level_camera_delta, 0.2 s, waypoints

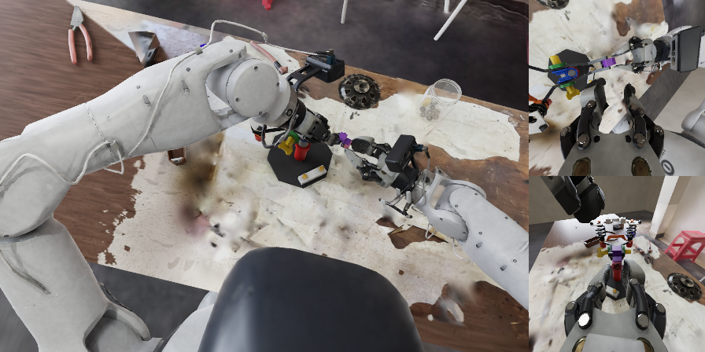R 193 653 290, -80 7 59, 59 0 81, 22. L 122 579 282, 65 76 2, 57 -46 -68, 29. Camera 868, 0 95 32, 100 0 0

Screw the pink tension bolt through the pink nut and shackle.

R511494492500500500501 L500500500500500500501
